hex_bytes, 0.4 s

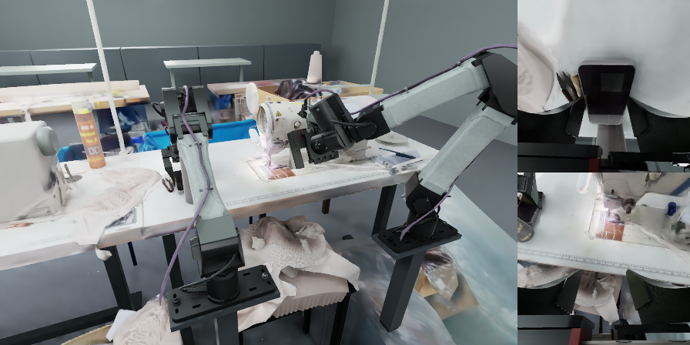R 132 355 764, -42 49 77, 87 -2 49, 86. L -249 464 864, -8 98 19, 93 0 36, 76. Camera 480, 0 46 89, 100 0 0

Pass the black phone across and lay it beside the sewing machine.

8008008008008008000008418227B78028447F7965
